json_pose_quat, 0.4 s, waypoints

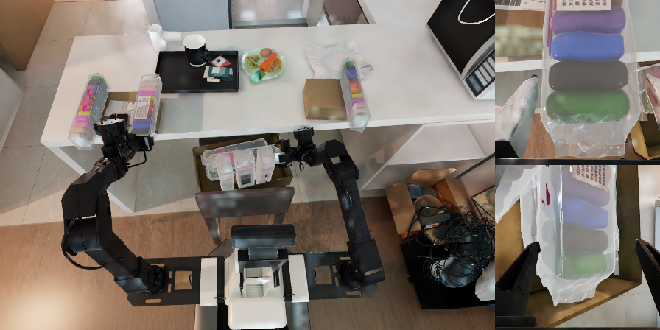R 506 -105 -158, 35 74 -57, 76 13 64, 85. L 436 368 101, 82 -1 -58, -1 -100 0, 85. Camera -88 37 844, 47 -3 -88, -3 -100 1
{"right": {"position": [0.506, -0.105, -0.158], "rotation": [0.055, -0.471, -0.750, -0.461], "gripper": 0.085}, "left": {"position": [0.436, 0.368, 0.101], "rotation": [0.003, 0.889, -0.002, 0.459], "gripper": 0.085}}

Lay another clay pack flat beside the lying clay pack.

{"right": {"rotation": [0.057, -0.472, -0.752, -0.458], "gripper": 0.086}, "left": {"rotation": [0.004, 0.887, -0.007, 0.461], "gripper": 0.045}}
